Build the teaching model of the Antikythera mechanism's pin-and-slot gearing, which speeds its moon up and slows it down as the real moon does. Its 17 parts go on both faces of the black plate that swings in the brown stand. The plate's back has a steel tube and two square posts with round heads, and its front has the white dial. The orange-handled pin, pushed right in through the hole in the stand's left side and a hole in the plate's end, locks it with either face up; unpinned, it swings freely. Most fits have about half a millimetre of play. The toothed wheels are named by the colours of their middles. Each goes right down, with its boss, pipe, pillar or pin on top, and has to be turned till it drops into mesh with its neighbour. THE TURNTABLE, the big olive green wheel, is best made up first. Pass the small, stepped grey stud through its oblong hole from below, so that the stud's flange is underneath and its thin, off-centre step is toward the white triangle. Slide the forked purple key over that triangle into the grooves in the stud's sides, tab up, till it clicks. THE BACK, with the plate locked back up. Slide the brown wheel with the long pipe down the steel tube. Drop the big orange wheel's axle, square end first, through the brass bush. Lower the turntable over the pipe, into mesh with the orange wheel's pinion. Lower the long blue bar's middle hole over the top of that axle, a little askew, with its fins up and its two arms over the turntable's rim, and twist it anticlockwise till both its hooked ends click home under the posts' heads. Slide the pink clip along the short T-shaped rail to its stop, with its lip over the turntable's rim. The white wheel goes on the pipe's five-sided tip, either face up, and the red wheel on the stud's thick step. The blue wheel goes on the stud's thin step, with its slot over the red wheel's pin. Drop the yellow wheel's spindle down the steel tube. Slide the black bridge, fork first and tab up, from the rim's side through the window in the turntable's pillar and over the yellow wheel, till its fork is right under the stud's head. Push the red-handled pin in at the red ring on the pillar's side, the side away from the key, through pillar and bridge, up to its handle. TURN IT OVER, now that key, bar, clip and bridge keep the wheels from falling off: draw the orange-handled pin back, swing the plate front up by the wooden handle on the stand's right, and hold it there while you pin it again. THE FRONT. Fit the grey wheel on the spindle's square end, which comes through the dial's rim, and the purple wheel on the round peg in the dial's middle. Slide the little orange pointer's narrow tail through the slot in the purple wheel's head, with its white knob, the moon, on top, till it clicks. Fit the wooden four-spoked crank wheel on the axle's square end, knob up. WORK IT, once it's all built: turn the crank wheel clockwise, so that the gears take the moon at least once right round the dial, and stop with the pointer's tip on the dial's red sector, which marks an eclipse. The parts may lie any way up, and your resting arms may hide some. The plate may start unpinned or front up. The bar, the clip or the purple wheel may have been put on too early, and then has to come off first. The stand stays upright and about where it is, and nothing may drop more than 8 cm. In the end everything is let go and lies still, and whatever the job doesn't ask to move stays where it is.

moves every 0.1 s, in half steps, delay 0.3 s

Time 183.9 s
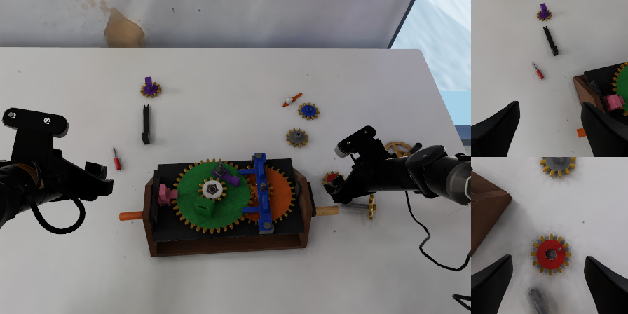C558 R562662338471587540582502557076 L438623318507578562599505484066

R500498504 L468504480501504497500
L475504485
L479504488503502496500
L480506490505502496500
L472512493506504493500
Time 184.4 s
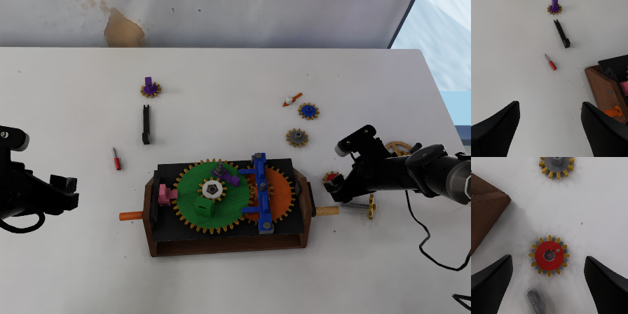C558 R562661338471587540582501557076 L430622314508578562598504482066

L467516496506504493500
L478512500504504494500
L489510501
L498510501
L499512498497498495500
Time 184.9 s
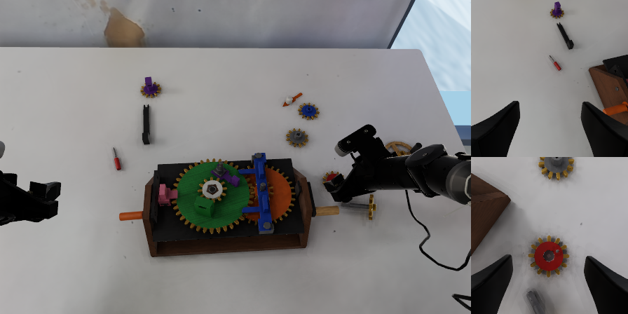C558 R562661338471587540582501557076 L424622312511574566598503480066

L499514498496496495500
L499512498496498495500
L497510499
L497506499
hold
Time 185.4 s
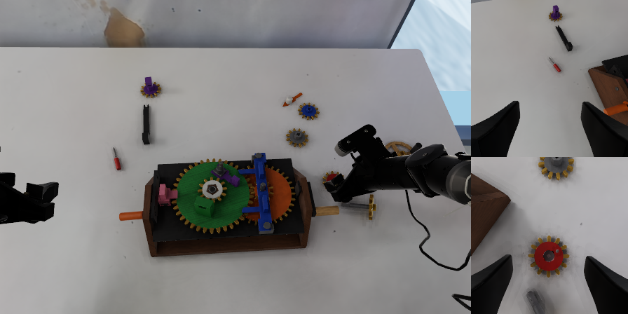C558 R562661338471587540582501557076 L425622312513574566598502479066

hold
hold
R497520504
R493538508
R494546510
R494544505
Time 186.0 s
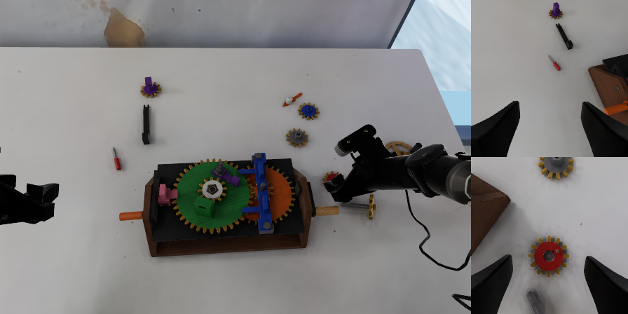C558 R562662339471587540582501557076 L424623312513574566598501480066

R496532500
R497524495
R498516492
R499510489
R499508489
